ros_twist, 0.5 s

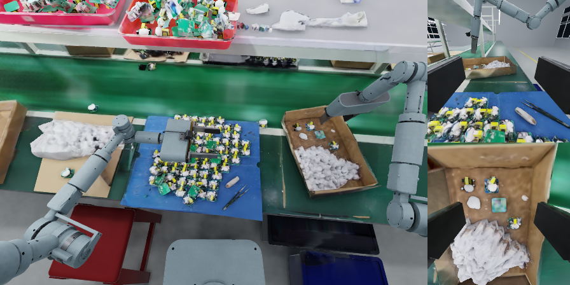R 683 -472 152, 22 -2 -98, 12 -99 4, 88. L 551 -3 195, -9 -100 0, -100 9 0, 88. Base. Head 0 62. Camera 220 -2 815, 47 0 -88, 0 -100 0

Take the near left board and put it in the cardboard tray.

finished: true
